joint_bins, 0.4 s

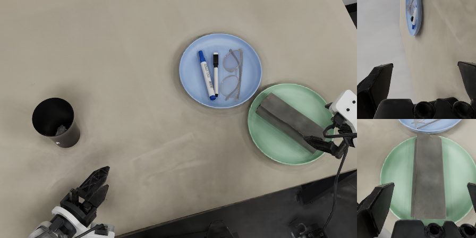R joints -42 -83 55 37 61 6 63, 317 -318 106, 54 49 -69, 67 -74 -1, 80. L joints 10 50 0 -19 38 -33 -21, 273 117 101, 69 -65 -31, -23 21 -95, 70. Camera 68 7 942, 34 -6 -94, -16 -99 0

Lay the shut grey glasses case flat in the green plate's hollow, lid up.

128 128 127 127 128 129 127 236 128 128 128 128 128 128 128 206
